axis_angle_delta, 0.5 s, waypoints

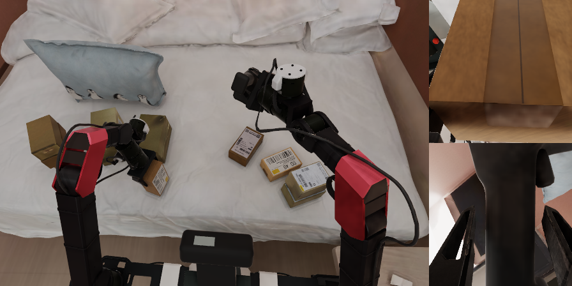R 507 -48 430, 81 51 -27, -50 37 -79, 44. L 344 262 118, -5 -21 -98, 96 -29 1, 80. Camera 3 -6 919, 52 6 -85, 8 -100 -2

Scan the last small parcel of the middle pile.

right position: 0.0 0.0 0.0; rotation: -0.31 -0.04 0.95 0.1; gripper: 0.0
left position: -0.5 0.1 -0.6; rotation: -0.12 0.99 -0.01 1.5; gripper: 10.1
